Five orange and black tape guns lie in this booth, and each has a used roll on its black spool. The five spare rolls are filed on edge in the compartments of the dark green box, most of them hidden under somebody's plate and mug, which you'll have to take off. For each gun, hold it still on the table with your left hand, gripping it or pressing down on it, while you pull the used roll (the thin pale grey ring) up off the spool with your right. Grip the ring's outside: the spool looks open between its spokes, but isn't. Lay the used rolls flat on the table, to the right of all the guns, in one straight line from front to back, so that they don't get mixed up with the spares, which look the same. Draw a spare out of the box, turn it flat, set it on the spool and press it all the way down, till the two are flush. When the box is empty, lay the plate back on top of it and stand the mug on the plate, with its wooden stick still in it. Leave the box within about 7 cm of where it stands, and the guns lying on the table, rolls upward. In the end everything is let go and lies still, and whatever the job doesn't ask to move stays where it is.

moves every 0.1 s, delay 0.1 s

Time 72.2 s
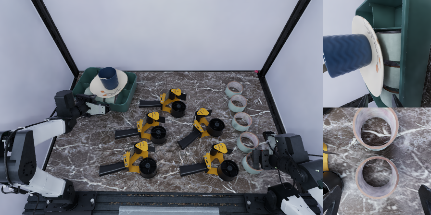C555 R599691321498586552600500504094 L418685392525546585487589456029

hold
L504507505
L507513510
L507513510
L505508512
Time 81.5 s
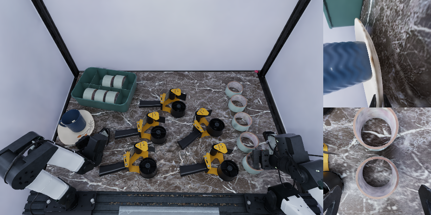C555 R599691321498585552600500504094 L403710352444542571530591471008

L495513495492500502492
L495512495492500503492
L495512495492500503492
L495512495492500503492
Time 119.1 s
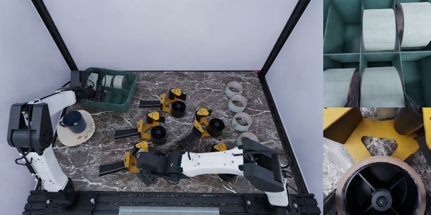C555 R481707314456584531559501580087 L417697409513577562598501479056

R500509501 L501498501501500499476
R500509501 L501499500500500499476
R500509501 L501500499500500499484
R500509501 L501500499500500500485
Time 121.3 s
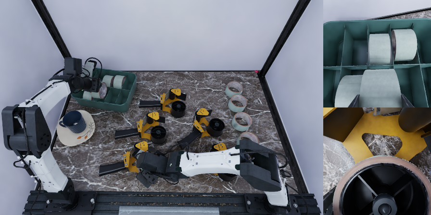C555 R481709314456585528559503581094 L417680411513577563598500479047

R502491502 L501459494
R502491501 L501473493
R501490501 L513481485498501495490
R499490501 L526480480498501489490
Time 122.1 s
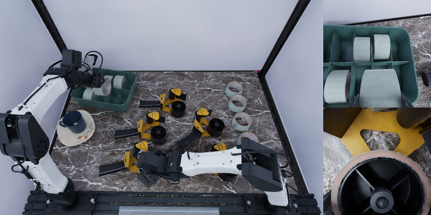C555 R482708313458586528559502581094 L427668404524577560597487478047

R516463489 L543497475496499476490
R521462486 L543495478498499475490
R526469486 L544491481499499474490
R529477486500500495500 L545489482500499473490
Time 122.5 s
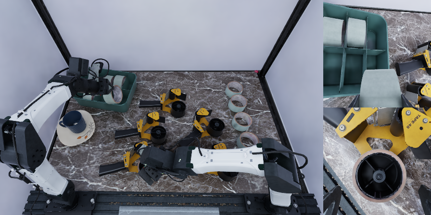C555 R485693313453583529559505581094 L439671394538576553592466482047

R532486498500501493500 L546488483501499473490
R534491509500501493500 L546489483501499473490
R535495519500501493500 L546488484501499473490
R536496526500501493500 L546486485501499472490
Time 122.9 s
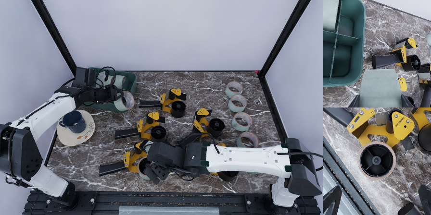C555 R491681312452583530559505581094 L452673385553569550583446486047

R536496528500500492500 L545485485501499472490
R533496524499498492500 L546484485501499472490
R531496521499497493500 L546483485501499472490
R529494521499496494500 L546482485502499471490
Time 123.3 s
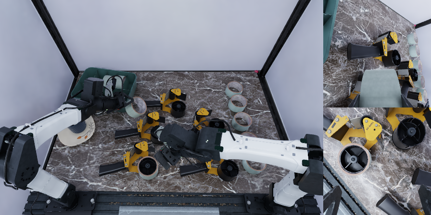C555 R502675322455583533563503578094 L464676378566559547569428492047

R527489522499496495500 L545482485502499471490
R526486524499496496500 L544480485502498471490
R524484524499496496500 L544478486503498470490
R523484523499496496500 L544478487503498470490
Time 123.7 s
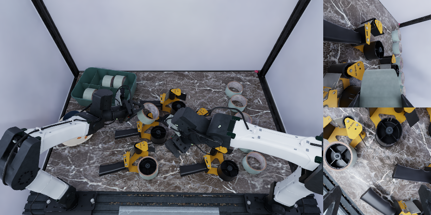C555 R511669331458584533564502577094 L477678369577545545552414497047

R522485522499496496500 L542482488502497471490
R522486523499496496500 L540486489501495473490
R513491524498496496500 L537485490501495475490
R504496523498495497500 L531482493502494477490
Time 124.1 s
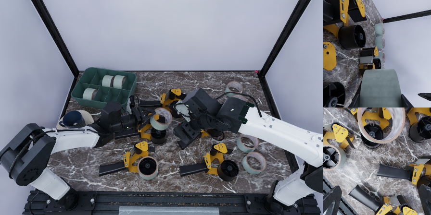C555 R518661341459584535565500576094 L491678361586529542531405501047

R495503520498495497500 L525480497503494479490
R492516512496495495500 L514481503504494484490
R487525508495495494500 L510483503504495487490
R486525506496496495500 L508486503504495489490
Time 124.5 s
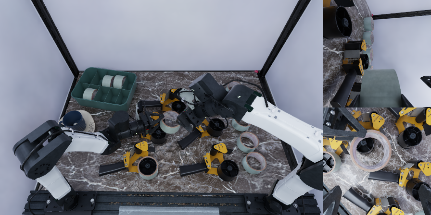C555 R520655347458583536565500576094 L500677357589516543517401503047

R484521508497497496500 L509489501503496490490
R484520508497497497500 L510493499502497491490
R484519509497497497500 L508494500502497492490
R486520508497497497500 L506493501503496493490
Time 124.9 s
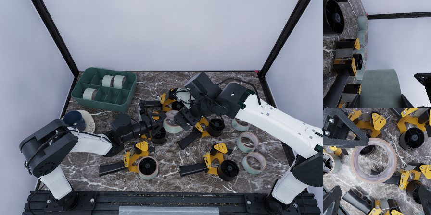C555 R518657349458584535564500577094 L503676356589511544510401504047

R486520507497498497500 L506492501503496493490
R486520506497498497500 L507492500503497493490
R488520505497498497500 L504493502503497494490
R491520504497498497500 L502493504503497495490
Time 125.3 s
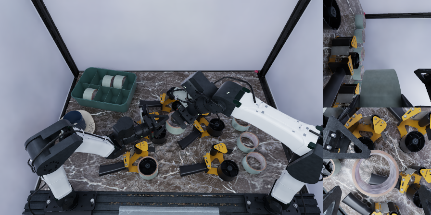C555 R515657351458584535564500577094 L505676354589508544506400505047

R493520503497498497500 L500492505503497496490
R493519502497498497500 L499492505504497496490
R493519502497498497500 L500493504504497497490
R493519502497498497500 L500493504504497497490
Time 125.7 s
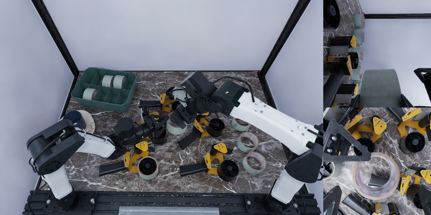C555 R515658351458584535563500577094 L505676355589506545504400505047

R494517502497498497500 L500495503503498498490
R495511502 L500496503
R497502501 L500497502
R498497500 L500498501
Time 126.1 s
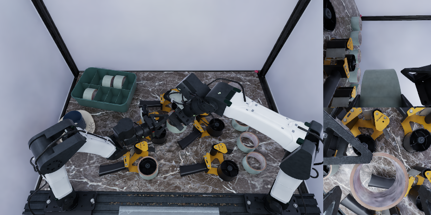C555 R513663352461587531562500578094 L505675355588503547502400503047

R499496500
R500498500
R501498500
R501498500
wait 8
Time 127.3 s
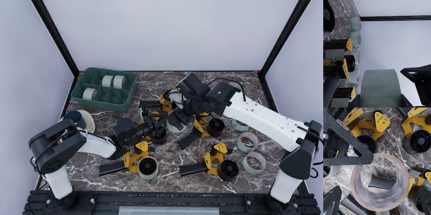C555 R513663352460586531562500579094 L505674355588503547502400502047

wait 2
R499503502499500501500
R498507503497501501500
R498514503497500501500
R498520502
R497524501
R498522499
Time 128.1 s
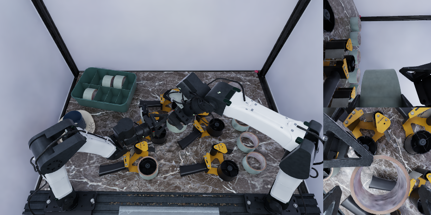C555 R513664352459586530562502579094 L506674355588503547502400502047

R498517500
R498514501
R499516500
R499515499
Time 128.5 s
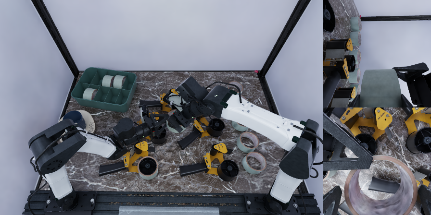C555 R513669352460587529562502579094 L506675355588503547502400503047

R499514499
R499513499
R499510499
R500506499
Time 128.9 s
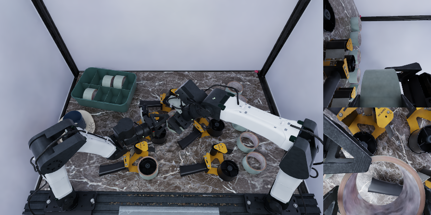C555 R513672352460587529562502579094 L506675355588503547502400503047

R500504499
R501504499
R501504498
R501504498
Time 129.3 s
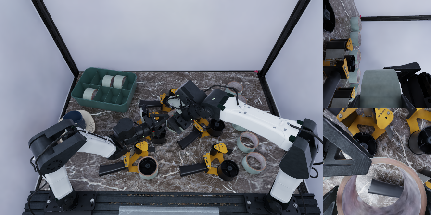C555 R512673352459587529562502579094 L506675355588503547502400503047

R501504498
R500502499
R500500500500501500474
R500499500500501500474
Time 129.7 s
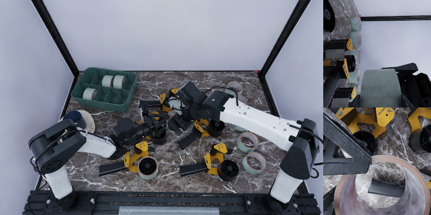C555 R513674352460587529562502579090 L506675355588503547502400502047

R499499500500500501482
R500499501500501500482
R500499500500501500482
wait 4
L499500500500500500521
L499500500500500500521
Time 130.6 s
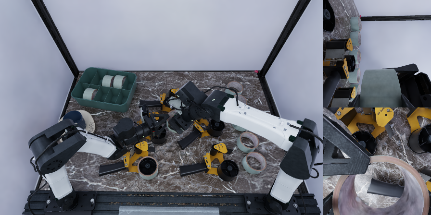C555 R513674352460587529562502578087 L506675355588503547502400503048

L498500499500500500518
L497500498
L484500491
L471500485
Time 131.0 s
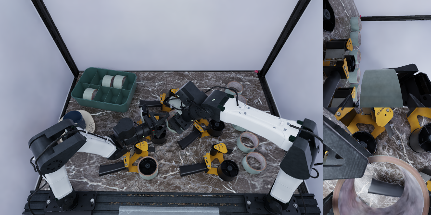C555 R513674352460587529563503578087 L505674355588503547502400502067

L459500490501500506500
L455499500503500510500
L457501513503501516500
L460513515502502522500
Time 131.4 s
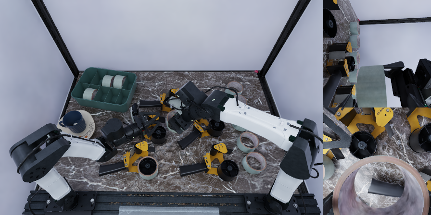C555 R513674352460587529563503578087 L494669355587502550503400498067

L462526515499504527500
L464529515497504529500
L465525516498505528500
L465522514498505527500
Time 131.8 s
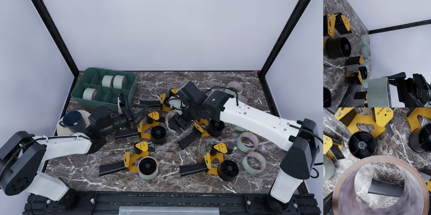C555 R513674352460587529563503578087 L481668363584515553522403493067

L464523513498505527500
L464524512497505527500
R512502493501498501490 L463523512497505527500
R525504486501497502490 L462522512497505526500
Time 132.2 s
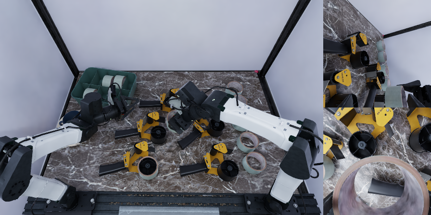C555 R513674352460587529563503578087 L470668372578531554544411489067

R536507480501496502490 L461522512497505525500
R539507479502496503490 L461524511497505524500
R536508483503496504490 L462528511496505524500
R534512482502495504490 L463531512495505524500
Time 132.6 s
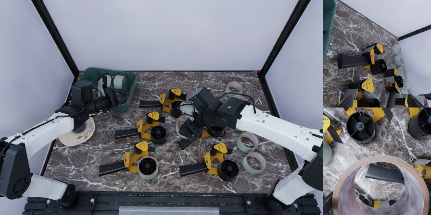C555 R524674345459586529561502579087 L457667380569544557562423485067

R533514481502494504490 L463532512494504523489
R533514481501494504490 L461530514495503522489
R533514481501494504490 L459530514496502522492
R533514480501494504490 L458530515496502522500
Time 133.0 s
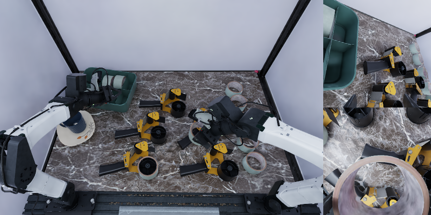C555 R537675338455584530558502581087 L447670387560556558576437483057

R533516478501494503490 L458531515496502522500
R532517476501493503490 L459530516497502521500
R531517475500493503490 L459531516497501520500
R532517474499493502490 L459531516497501520500
